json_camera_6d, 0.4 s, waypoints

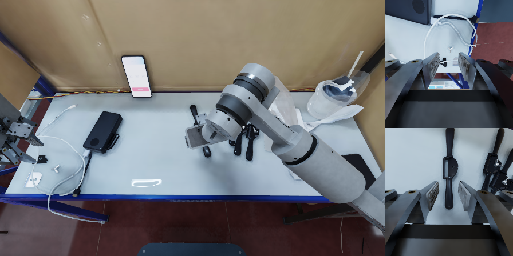R 34 30 559, -2 10 99, 96 -26 4, 37. L -399 57 464, -13 51 85, -1 86 -51, 36. Camera 545, -2 -51 -86
{"right": {"position": [0.034, 0.030, 0.559], "rotation": [-0.266, -0.959, 0.097, 0.964, -0.263, 0.043], "gripper": 0.037}, "left": {"position": [-0.399, 0.057, 0.464], "rotation": [0.992, 0.072, 0.104, -0.009, 0.859, -0.513], "gripper": 0.036}}

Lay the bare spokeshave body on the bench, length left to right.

{"right": {"position": [0.038, 0.040, 0.584], "rotation": [-0.271, -0.958, 0.094, 0.962, -0.269, 0.039], "gripper": 0.038}, "left": {"position": [-0.400, 0.059, 0.465], "rotation": [0.993, 0.066, 0.102, -0.004, 0.856, -0.516], "gripper": 0.038}}
